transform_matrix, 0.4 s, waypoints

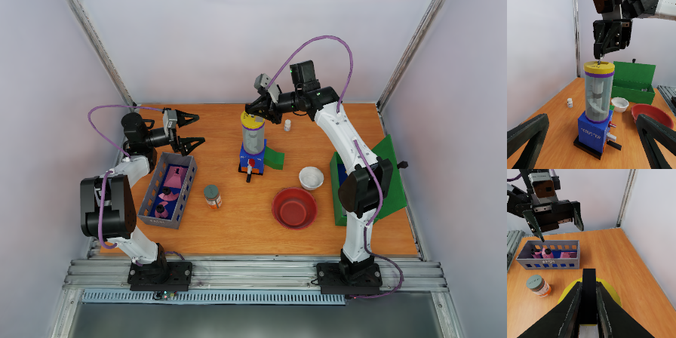R 424 5 332, 17 89 -41, 98 -18 0, 12. L 389 179 282, 29 -96 0, -96 -29 2, 91. Camera -160 -12 966, 51 2 -86, 1 -100 -1
right matrix: 0.072 0.983 0.169 0.424 0.408 -0.184 0.894 0.005 0.910 0.005 -0.414 0.332; gripper: 0.012
left matrix: 0.016 -0.958 0.286 0.389 0.003 -0.286 -0.958 0.179 1.000 0.016 -0.001 0.282; gripper: 0.091

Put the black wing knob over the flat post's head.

right matrix: 0.069 0.983 0.170 0.424 0.409 -0.183 0.894 0.005 0.910 0.008 -0.415 0.315; gripper: 0.005
left gripper: 0.092
